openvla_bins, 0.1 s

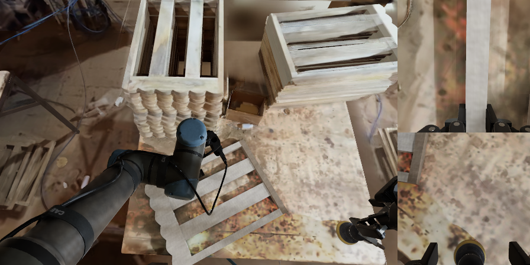R 457 221 635, -12 24 96, 81 -54 23, 80. L -21 125 842, 1 41 91, 45 81 -37, 23. Camera 835, -1 -41 -91

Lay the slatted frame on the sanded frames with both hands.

128 128 128 128 128 128 233 130 128 128 128 127 126 0
